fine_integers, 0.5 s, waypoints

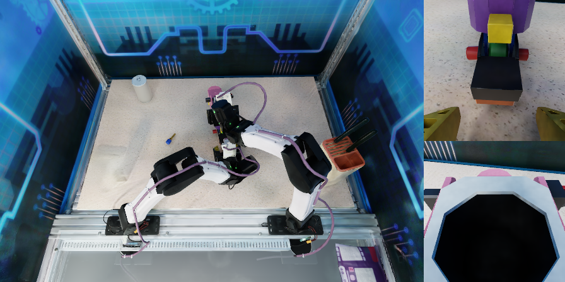R 433 -35 159, 85 14 -51, 17 -99 1, 73. L 330 -54 29, 92 18 -34, 20 -98 3, 61. Camera -164 -8 951, 49 1 -87, 0 -100 -2
43293,-3502,15895,-26535,-2386,-15162,7256,32982,-5383,2859,-24815,-2762,-17530,6126

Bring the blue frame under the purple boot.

43193,-3484,15602,-26220,-2258,-15837,6014,30538,-5536,3248,-24811,-2260,-17247,6206
